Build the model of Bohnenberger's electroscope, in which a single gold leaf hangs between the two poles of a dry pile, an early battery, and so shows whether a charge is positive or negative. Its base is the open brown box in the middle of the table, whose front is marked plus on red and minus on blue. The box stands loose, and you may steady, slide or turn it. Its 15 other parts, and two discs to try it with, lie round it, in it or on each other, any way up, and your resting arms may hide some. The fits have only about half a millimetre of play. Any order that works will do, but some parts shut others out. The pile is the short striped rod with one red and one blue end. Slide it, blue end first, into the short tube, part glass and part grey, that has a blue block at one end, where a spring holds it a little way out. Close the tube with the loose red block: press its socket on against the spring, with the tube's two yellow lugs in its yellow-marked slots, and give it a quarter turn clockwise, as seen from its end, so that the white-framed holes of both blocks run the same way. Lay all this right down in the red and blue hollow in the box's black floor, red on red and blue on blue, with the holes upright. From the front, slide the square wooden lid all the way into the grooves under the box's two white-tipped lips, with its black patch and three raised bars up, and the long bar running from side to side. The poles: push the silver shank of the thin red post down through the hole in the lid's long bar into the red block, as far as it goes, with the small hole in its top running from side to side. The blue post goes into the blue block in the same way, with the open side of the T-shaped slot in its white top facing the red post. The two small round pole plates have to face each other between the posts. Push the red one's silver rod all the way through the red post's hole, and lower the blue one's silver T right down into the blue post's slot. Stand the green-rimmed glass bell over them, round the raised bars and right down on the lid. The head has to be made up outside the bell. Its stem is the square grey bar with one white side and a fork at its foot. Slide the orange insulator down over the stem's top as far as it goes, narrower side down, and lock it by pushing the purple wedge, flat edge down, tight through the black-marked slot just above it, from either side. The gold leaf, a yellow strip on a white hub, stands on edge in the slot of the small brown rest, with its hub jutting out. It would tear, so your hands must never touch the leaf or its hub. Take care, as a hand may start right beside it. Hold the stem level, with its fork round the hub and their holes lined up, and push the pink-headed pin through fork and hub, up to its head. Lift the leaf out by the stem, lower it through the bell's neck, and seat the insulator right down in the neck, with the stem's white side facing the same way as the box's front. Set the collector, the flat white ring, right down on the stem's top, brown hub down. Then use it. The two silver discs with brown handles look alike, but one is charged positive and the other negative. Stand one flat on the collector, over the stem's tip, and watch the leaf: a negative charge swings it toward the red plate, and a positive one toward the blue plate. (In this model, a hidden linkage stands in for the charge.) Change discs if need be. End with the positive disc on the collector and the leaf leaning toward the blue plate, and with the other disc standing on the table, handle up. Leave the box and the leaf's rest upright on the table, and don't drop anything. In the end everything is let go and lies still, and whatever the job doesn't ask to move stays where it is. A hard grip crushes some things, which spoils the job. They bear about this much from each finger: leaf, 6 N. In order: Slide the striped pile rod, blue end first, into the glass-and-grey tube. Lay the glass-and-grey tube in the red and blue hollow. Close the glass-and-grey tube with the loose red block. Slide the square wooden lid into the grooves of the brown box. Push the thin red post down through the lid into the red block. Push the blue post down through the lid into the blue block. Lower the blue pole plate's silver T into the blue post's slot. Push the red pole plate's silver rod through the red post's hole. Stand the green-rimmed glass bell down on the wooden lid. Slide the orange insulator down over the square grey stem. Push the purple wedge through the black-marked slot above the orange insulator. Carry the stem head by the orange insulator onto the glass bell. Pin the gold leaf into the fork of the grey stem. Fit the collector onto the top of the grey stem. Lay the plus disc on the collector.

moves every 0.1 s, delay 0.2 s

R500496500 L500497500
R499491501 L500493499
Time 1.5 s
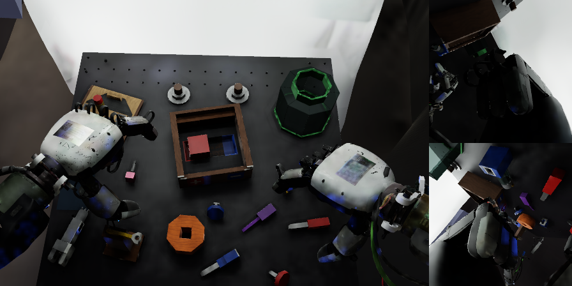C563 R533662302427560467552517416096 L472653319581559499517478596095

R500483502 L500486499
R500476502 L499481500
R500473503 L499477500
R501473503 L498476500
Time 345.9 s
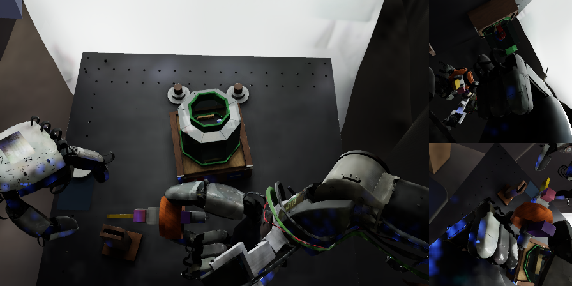C563 R486641296434531568500409542055 L454649306570566474551479583060

R502486514516490496490 L494509515511508513500
R502486514516490495490 L494509515511508514500
R502487515516491495490 L494509516511507514500
R501487514516491494490 L494508516511507513500
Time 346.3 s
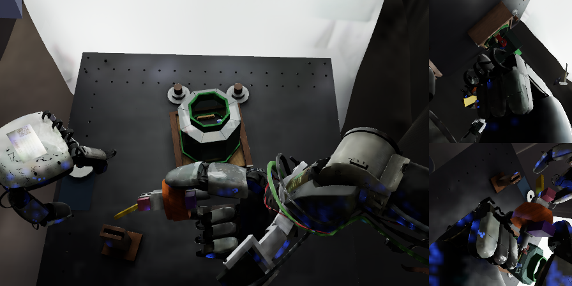C563 R488636301426521564490403521055 L451652312554582479564476573061

R501487514515490494490 L494508515511507514500
R501487514515490493490 L494509515511508514500
R501487515515491493490 L495509515511508514500
R501487514515491492490 L495509515510508514500
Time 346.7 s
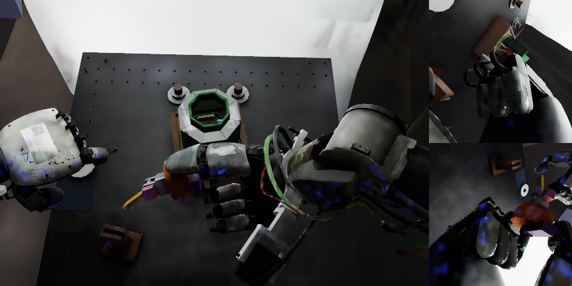C563 R489632306419516556479402497055 L448655317535593489575478562061

R501488514515492492490 L495509514510508514500
R501488514515492491490 L495509515510508514500
R501488514514492490490 L495509514510508514500
R500488515514492490490 L495509514510508514500
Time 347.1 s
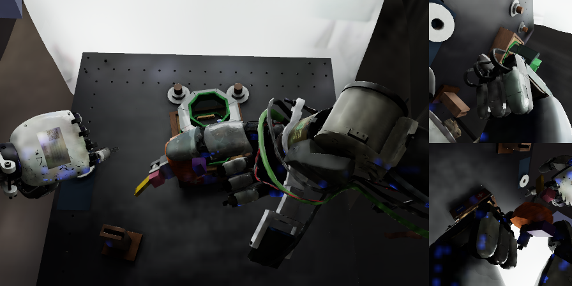C563 R491627311414515549469408474055 L445659323516599502586486550061

R500488515514492490490 L496510513509508514500
R500489514514492489490 L497513511507507511500
R500489514513493488490 L499516509506506509500
R499489514513493487490 L500517504503503505500
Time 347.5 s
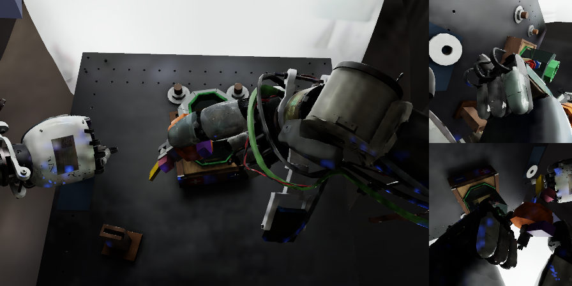C563 R492623316411520541461421453055 L442662328498599515592496539061

R499489514513493487490 L501517499
R499490515513494487490 L502512498
R500490515512495486490 L501507499
R500491515512495485490 L501503499
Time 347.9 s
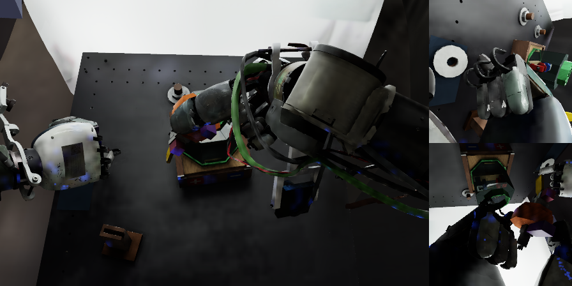C563 R494620322412530536453439437055 L442666330493598520594500535061

R499491515512495485490
R499491514511495485490
R499491514510496485490
R499492515510497484490
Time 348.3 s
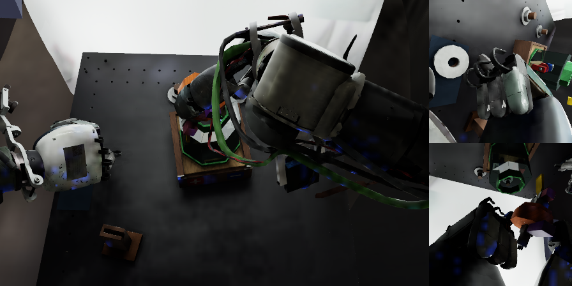C563 R496617328417543535447460425055 L442667330493598520594500535061

R499492516510498483490
R498494515509499483490
R497496512508499485490
R497499508505499489490
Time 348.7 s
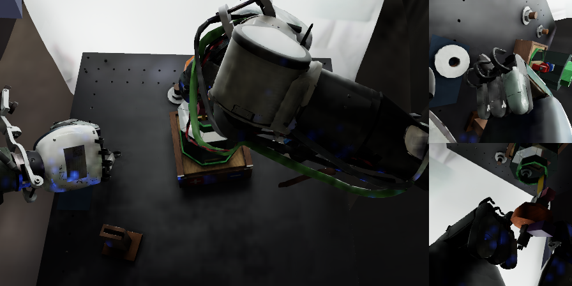C563 R497613334427557538444482419055 L442667330492598520594500535061

R498503506503500492490
R500506506503501493490
R501507506503501493490
R500508504502500495490
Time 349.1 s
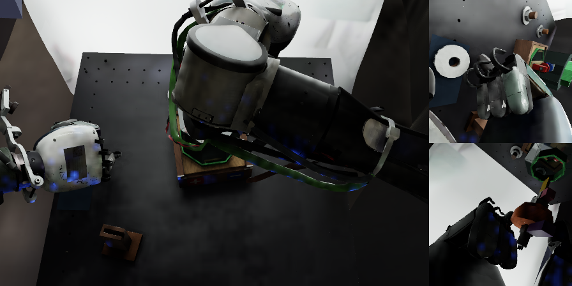C563 R497612337435564541444495417055 L442667330492598520594500535061

R499509502
R499507501
R500504500
R499501501
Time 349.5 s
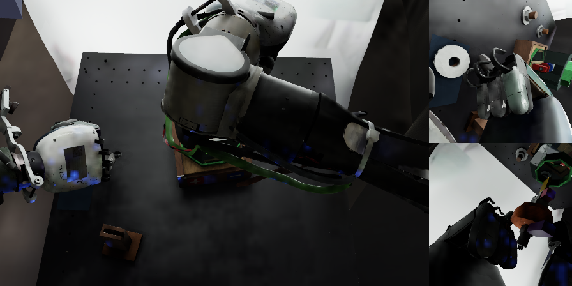C563 R497615338439567542443500418055 L442667330492598520594500535061

hold
hold
hold
hold
hold
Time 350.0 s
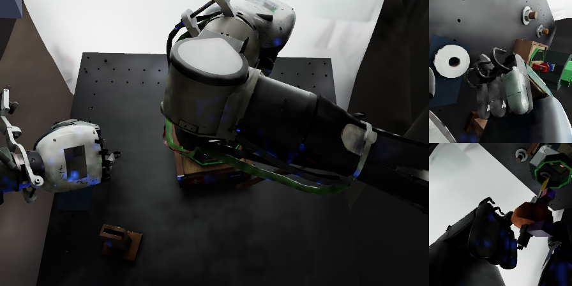C563 R497616338439567542443500418055 L442667330492598520594500535061

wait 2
R500503500
R500506499500501499490
R500508499
R499509499
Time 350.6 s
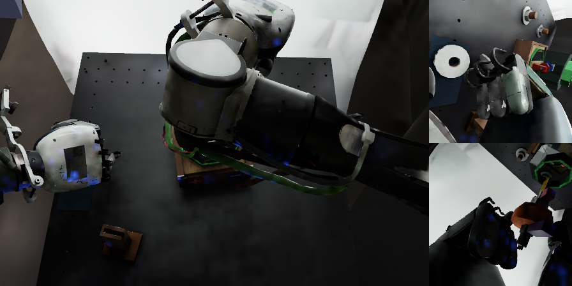C563 R497616338439567543443500418055 L442667330492598520594500535061

R499506499
R500505499500501500490
R500506499
R500505499
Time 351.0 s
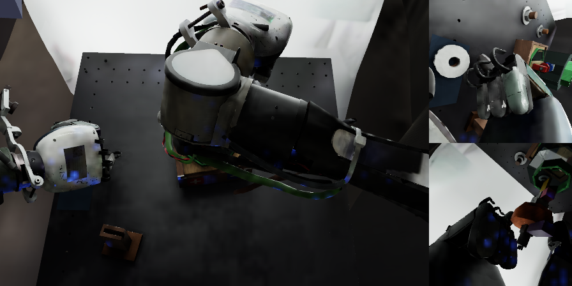C563 R497619338440567543442501418055 L442667330492598520594500535061

R500506499
R500507499500501499490
R500505499
R499506499
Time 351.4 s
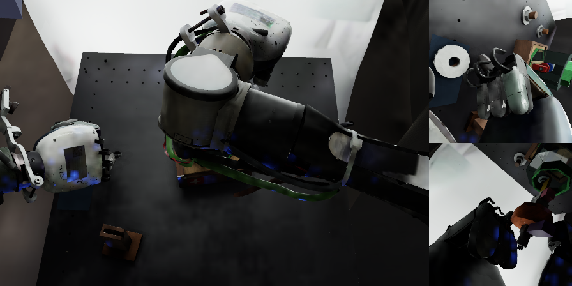C563 R497621338440567544441501419055 L442667330492598520594500535061

R499506500
R500506500
R501506500
R501507500
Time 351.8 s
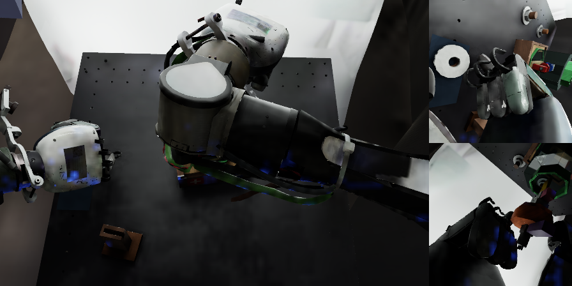C563 R497623338441568544441501419055 L442667330492598520594500535061

R501506500
R501506499
R501506500
R501505500
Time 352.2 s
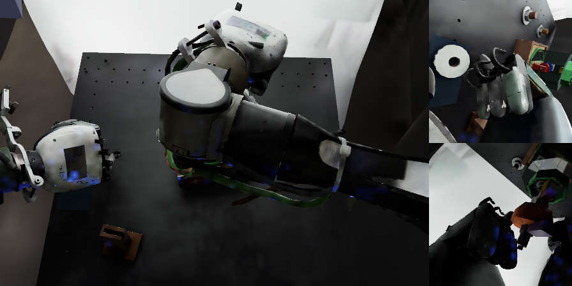C563 R497626338441568544441501419055 L442667330492598520594500535061

R501506500
R501507500
R501506500
R501506499
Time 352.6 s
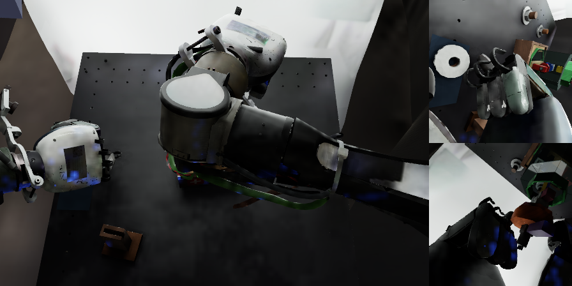C563 R497628338441567544441501419055 L442667330492598520594500535061

R501507500
R501506500
R501506499
R501506499
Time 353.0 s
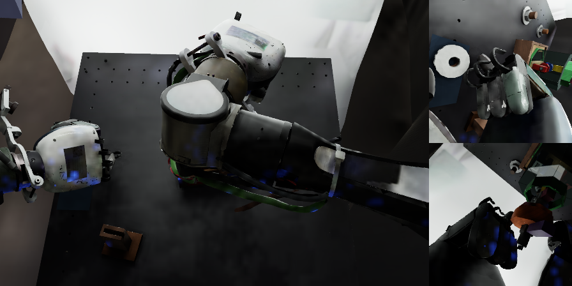C563 R497630338441568544441501419055 L442667330492598520594500535061

R501505500
R501505499
R501504499
R502505498
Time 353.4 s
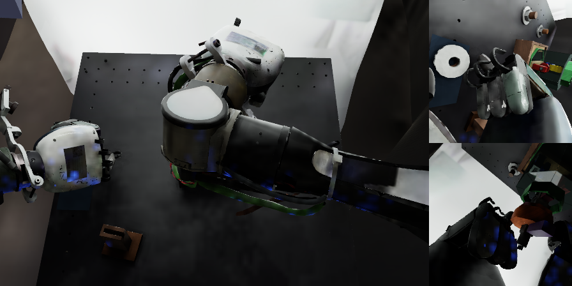C563 R497632338441568544441501419055 L442667330492598520594500535061

R502505498
R502505498
R502504499
R502503499
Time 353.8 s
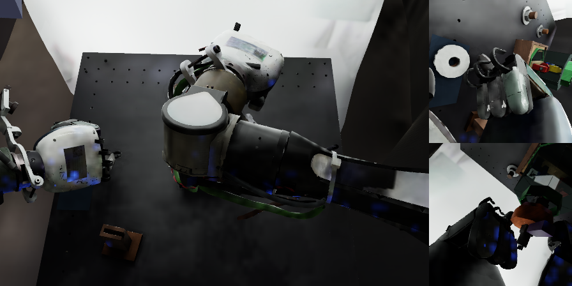C563 R497634338441568544441501419055 L442667330492598520594500535061

R502501499
hold
hold
hold
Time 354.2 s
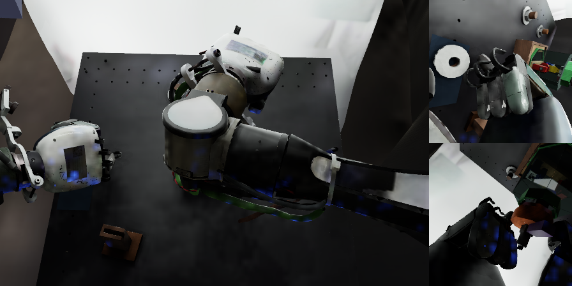C563 R497635337441568544441501419055 L442667330492598520594500535061

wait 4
R500501500501501502490
R500502499502501503490
R501504499
R501506499
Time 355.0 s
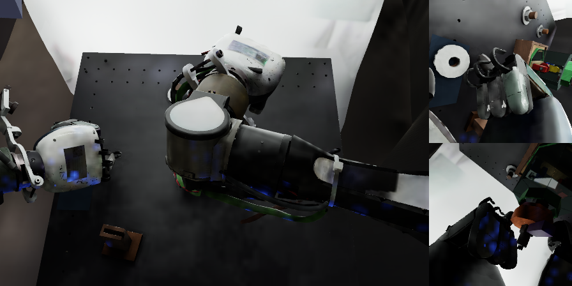C563 R497635337440566545441501420055 L442667330492598520594500535061

R500506500
R499506500
R500506500
R500507500
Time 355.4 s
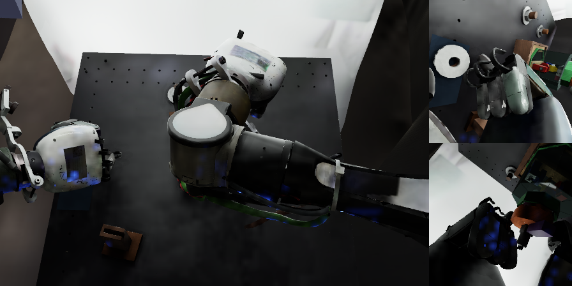C563 R497636337440565546440501420055 L442667330492598520594500535061

R499505500
R499503499
hold
hold
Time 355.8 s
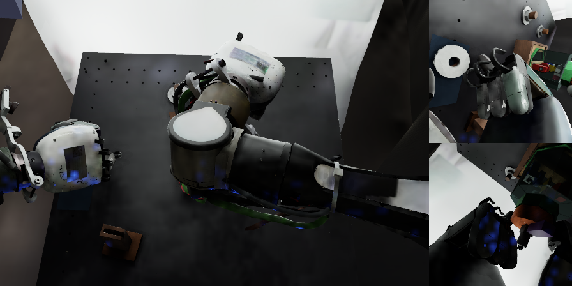C563 R497637337439565546441501420055 L442667330492598520594500535061

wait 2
R500503500
R500504500
R500503500
R500503500
R500502500500500501514
R500501500500500501507
R500500500500500500513
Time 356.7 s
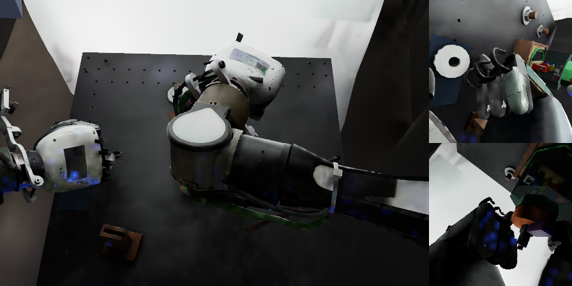C563 R497637337440565546440501420055 L442667330492598520594500535061

R500499500499500500509
R500498500499500500515
R501497501500500500514
R501498500500500500511
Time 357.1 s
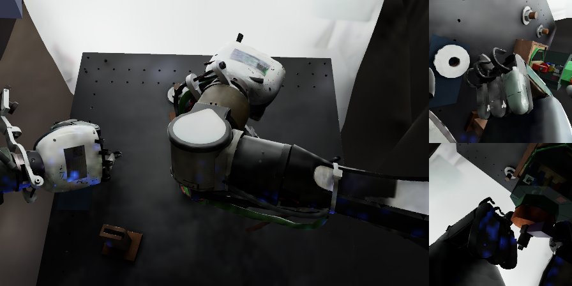C563 R497638337439564547440501420059 L442667330492598520594500535061

R500499500499500500508
R500499500499500500506
R500499500500500500505
hold
